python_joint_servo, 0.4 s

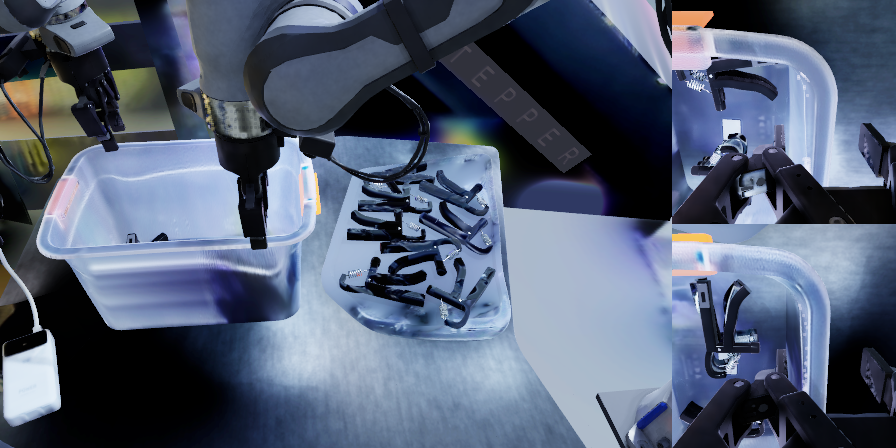R joints 32 19 40 -105 -14 118 -11, 233 103 231, 0 0 -100, -100 1 0, 57. L joints -23 -6 11 -133 -7 128 83, 485 346 230, 0 -12 -99, 100 0 0, 57. Camera -319 49 725, 74 -7 -67, -9 -100 0
right.servo_j([0.561, 0.334, 0.693, -1.825, -0.241, 2.065, -0.195])
right.gripper.move(0.057)
left.servo_j([-0.408, -0.101, 0.191, -2.313, -0.118, 2.230, 1.446])
left.gripper.move(0.057)

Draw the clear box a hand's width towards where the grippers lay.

right.servo_j([0.558, 0.350, 0.693, -1.840, -0.256, 2.090, -0.188])
right.gripper.move(0.056)
left.servo_j([-0.411, -0.083, 0.191, -2.325, -0.125, 2.260, 1.449])
left.gripper.move(0.056)
